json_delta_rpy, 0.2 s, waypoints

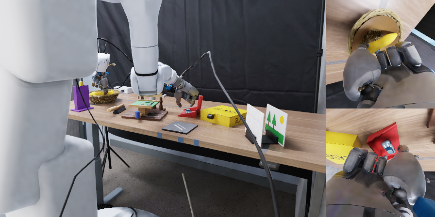R 614 -89 47, 24 18 -95, -61 79 -1, 46, tips -49 -139 237, -48 -193 237, -20 -146 137, 1 -147 132, 19 -153 122. L 608 481 62, 2 6 -100, 47 88 6, 30, tips -34 151 232, -35 191 234, -8 146 136, 12 148 131, 31 154 121. Camera -554 -615 336, 85 48 -23, 50 -87 1

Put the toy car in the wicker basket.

{"right": {"position": {"x": 0.3, "y": -1.0, "z": 0.8}, "rotation": {"roll": -0.2, "pitch": -0.1, "yaw": 0.0}, "grip": 0.48, "index": {"index_x": 0.0, "index_y": -0.1, "index_z": 0.0}}, "left": {"position": {"x": 2.5, "y": -1.0, "z": -6.6}, "rotation": {"roll": 0.1, "pitch": -0.5, "yaw": 0.3}, "grip": 0.00, "thumb": {"thumb_x": 0.0, "thumb_y": -0.1, "thumb_z": 0.0}, "middle": {"middle_x": 0.0, "middle_y": 0.0, "middle_z": -0.1}}}
